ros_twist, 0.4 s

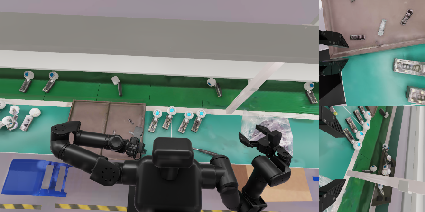R 265 -445 270, 73 34 -59, 40 -91 -2, 108. L 151 167 53, 0 0 -100, -20 -98 0, 31. Camera -33 44 1276, 39 0 -92, 3 -100 1

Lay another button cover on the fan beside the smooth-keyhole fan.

right_twist: {linear: {x: 0.000, y: 0.000, z: 0.000}, angular: {x: 0.00, y: 0.00, z: 0.00}}
right_gripper: {position: 0.108}
left_twist: {linear: {x: -0.006, y: 0.012, z: 0.000}, angular: {x: 0.00, y: 0.00, z: 0.00}}
left_gripper: {position: 0.033}
